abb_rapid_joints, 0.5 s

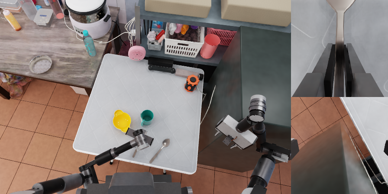R joints 155 -49 -103 -115 103 150 -67, 293 -428 326, -4 5 -100, 69 73 1, 82. L joints -104 -110 157 -93 0 112 -44, 369 -21 50, 13 -5 -99, -42 -91 -1, 7. Camera 43 -24 1313, 44 -2 -90, -1 -100 2
T_ROB_R: MoveAbsJ [155.0,-48.5,-103.1,-114.7,103.4,149.7,-67.1], vmax, fine, tool0;
T_ROB_R: g_MoveTo 81.7;
T_ROB_L: MoveAbsJ [-104.3,-110.2,156.8,-93.4,0.5,111.9,-43.6], vmax, fine, tool0;
T_ROB_L: g_MoveTo 6.6;

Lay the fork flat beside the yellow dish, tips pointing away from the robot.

T_ROB_R: g_MoveTo 81.6;
T_ROB_L: MoveAbsJ [-107.7,-110.8,153.0,-102.0,-0.9,122.6,-43.9], vmax, fine, tool0;
T_ROB_L: g_MoveTo 0.0;
